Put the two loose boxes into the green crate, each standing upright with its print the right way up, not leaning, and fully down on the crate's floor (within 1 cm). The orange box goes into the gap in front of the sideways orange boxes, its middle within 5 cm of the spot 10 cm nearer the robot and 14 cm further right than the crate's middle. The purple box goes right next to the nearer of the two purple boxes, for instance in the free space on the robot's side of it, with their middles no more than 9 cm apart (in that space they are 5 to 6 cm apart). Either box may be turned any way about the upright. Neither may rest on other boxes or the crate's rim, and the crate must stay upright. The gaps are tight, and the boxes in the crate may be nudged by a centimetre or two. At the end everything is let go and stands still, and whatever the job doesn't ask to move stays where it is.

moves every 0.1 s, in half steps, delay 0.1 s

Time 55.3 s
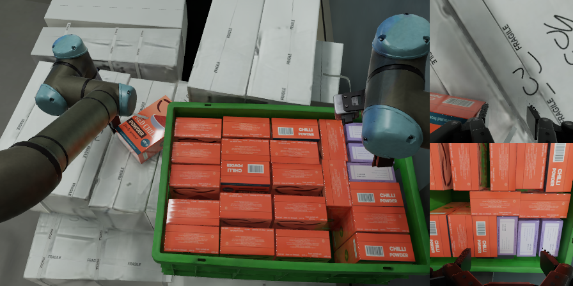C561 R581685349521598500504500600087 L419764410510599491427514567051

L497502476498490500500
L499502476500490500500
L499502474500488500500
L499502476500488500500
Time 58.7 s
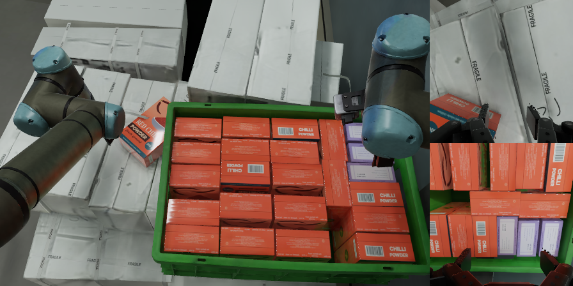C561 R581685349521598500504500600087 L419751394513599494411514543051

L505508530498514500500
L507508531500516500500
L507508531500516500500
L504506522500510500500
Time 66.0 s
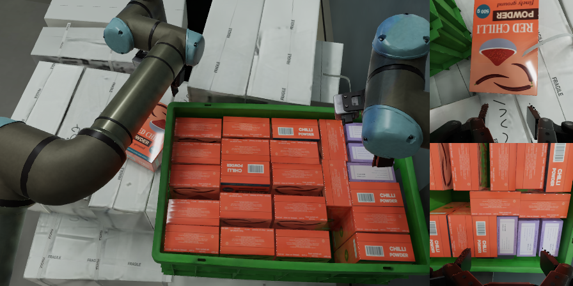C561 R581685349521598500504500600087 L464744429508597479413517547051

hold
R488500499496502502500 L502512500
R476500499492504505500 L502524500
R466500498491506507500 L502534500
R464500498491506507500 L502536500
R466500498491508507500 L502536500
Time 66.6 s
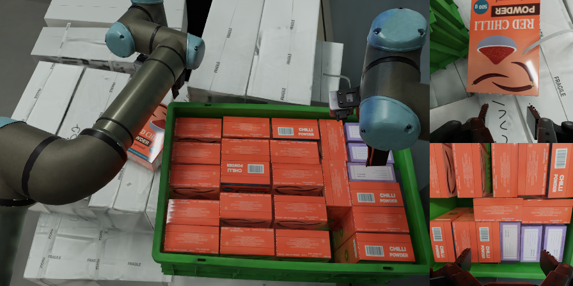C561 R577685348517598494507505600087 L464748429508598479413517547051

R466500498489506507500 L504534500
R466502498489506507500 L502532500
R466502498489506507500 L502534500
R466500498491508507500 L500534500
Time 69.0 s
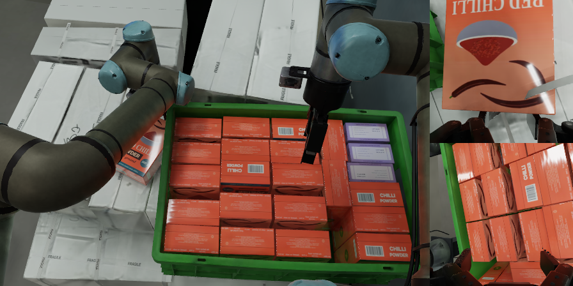C561 R545685346488590459523543587087 L457764414508597479413517547051

R464500498491508507500 L479496472
R464500498489506507500 L479496470
R466500498489506509500 L479494472
R478502498492504505500 L486496481
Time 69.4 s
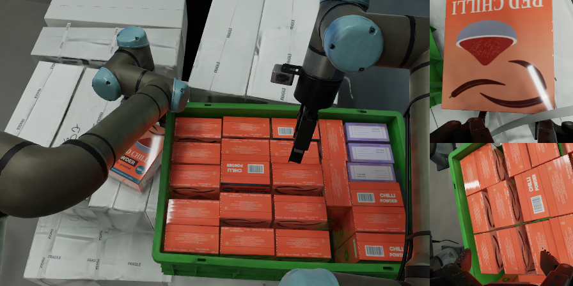C561 R538685345482587454525550583087 L454764409508597479413517547051

R478500498494504505500 L486494483
R474500499492506505500 L486496479
R466500498489508507500 L479496470
R464500498489508507500 L479496472
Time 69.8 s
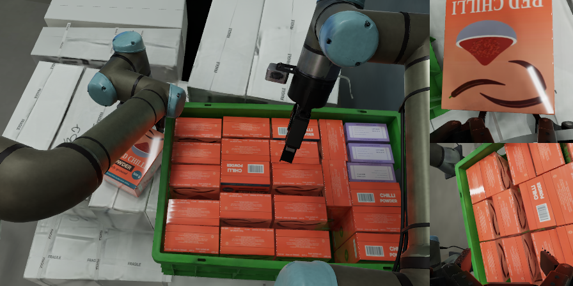C561 R534685345477584450526554580087 L452764405508597479413517547051

R476500499492504505500 L486496483
R476500499494504505500 L484496486500496500500
R476500499492504505500 L480496484500492500500
R466500498491506507500 L471496477500488500500
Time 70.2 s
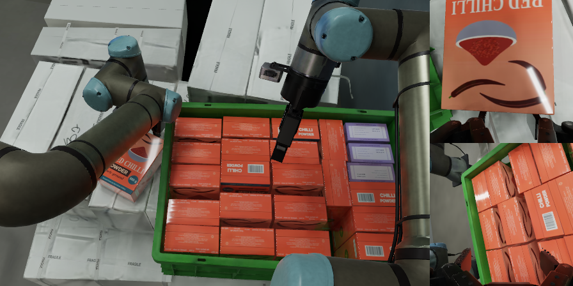C561 R529685344473580447527559576087 L449764402508597479413517545051

R466500500489506507500 L474494479502488500500
R466502498489508507500 L473496477500488500500
R466500498489508507500 L473496477500488500500
R466500498489508507500 L473496477500486500500
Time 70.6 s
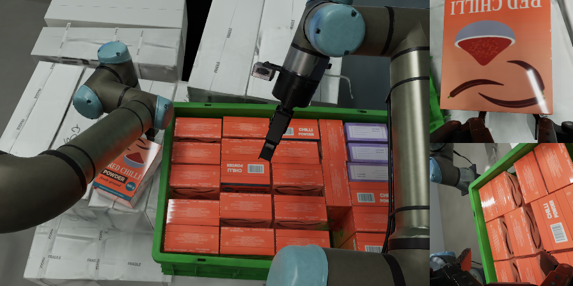C561 R523685344467575443527565571087 L445764398510597480410517539051

R464500498489506507500 L475496477502486500500
R464500498489506507500 L475496477500486500500
R464500498491506509500 L477496474500488500500
R478500500494504505500 L484496484500492500500
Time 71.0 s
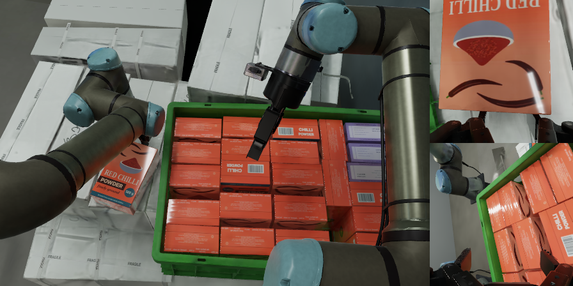C561 R517685343461570440527571565087 L441764394511597481407517531051

R478500498494504505500 L484496484500492500500
R476500499492504505500 L482496484500490500500
R466500498489508507500 L477496474500486500500
R466500498489508507500 L479496472500486500500
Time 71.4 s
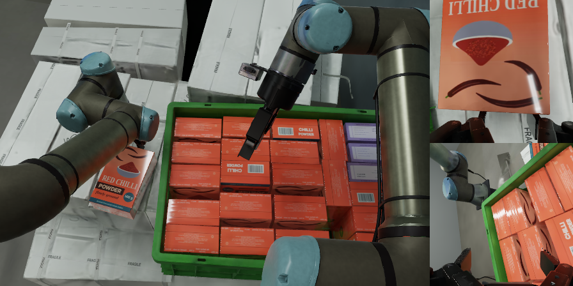C561 R513685343457565438526575561087 L438764390513597481405517526051

R464500498489508507500 L481496470500488500500
R466500498489506507500 L483496472500492500500
R466500498489506507500 L483496472502492500500
R466500498489506507500 L485496471502492500500
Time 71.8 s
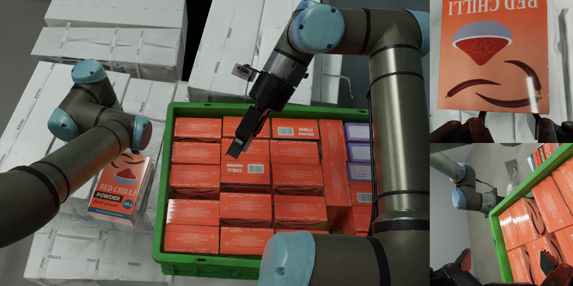C561 R507685343451559436525580554087 L435764385514597482404517520051

R464500498491506509500 L485496469500492500500
R466500500491506507500 L487496471500494500500
R478500498494504505500 L490496481
R482502498494504503500 L493488491500496498500
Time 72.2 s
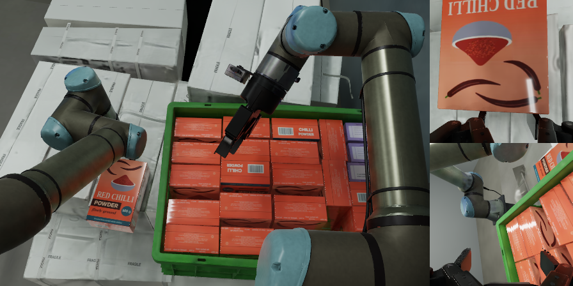C561 R501685343446553434524584549087 L433764380514598483403517516051

R484500498494504505500 L498478502500498496500
R480500498492504505500 L498472504499498494500
R482500498494504505500 L501474506501500494500
R484502500496504502500 L499476506501500494500
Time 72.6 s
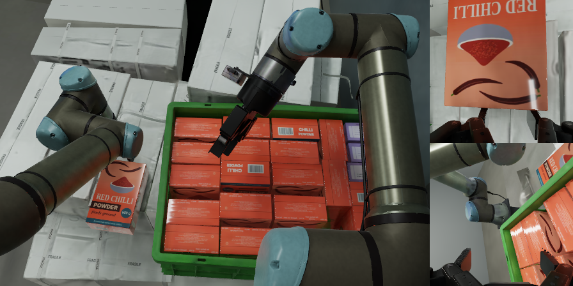C561 R498685342444549434523586545087 L433761380517597483403520515051

R484500500496504502500 L498478504
R486496498496502502500 L499478506500500496500
R486498498496502502500 L500480504500498496500
R490500499496502502500 L500482504
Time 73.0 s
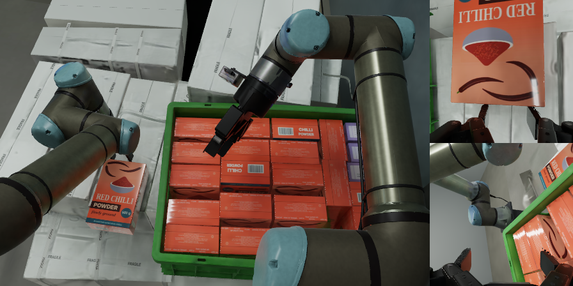C561 R496684342442547434522588543087 L433758381520596482404523515051

R490502499 L500486502502498496500
R492502499496500502500 L498486502
R490500499 L498486504
R492500499496502502500 L498488502500500498500
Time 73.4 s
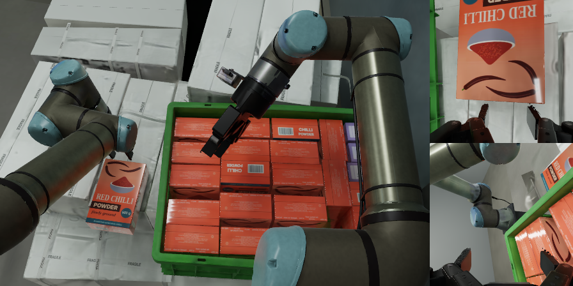C561 R495685342441545433521589541087 L433756381522596483404524514051

R492500499 L498488504
R494500499 L498488502
R494498501 L498488504502500498500
R494498499498500502500 L498488502
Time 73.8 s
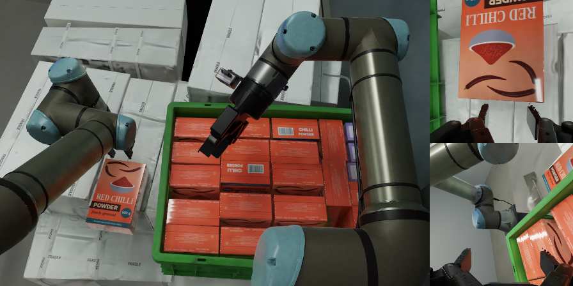C561 R494685342440544434521589540087 L433755381522596482404525514051

R494498501 L498488504
R494500501 L500490502500500498500
R494500501 L500490502
R494500499498502500500 L498490502
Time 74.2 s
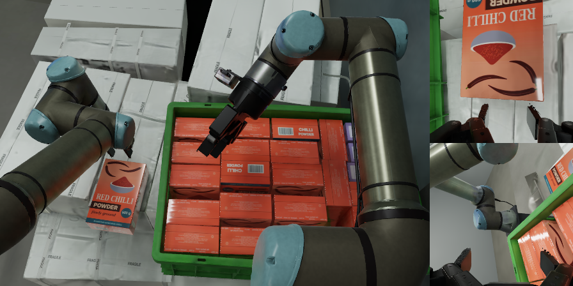C561 R493685342439543433520590539087 L433754381524595482405526514051

R494500499 L498490504502500498500
R494500499 L498490504
R496498498498502502500 L500488504
R496498498 L498490502
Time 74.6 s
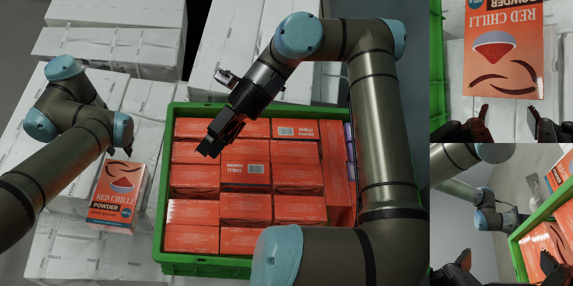C561 R492685342438542433521590538087 L433753381525595482405527514051

R496498498 L498492502
L498494502
L498494502
L498494502
L498496500
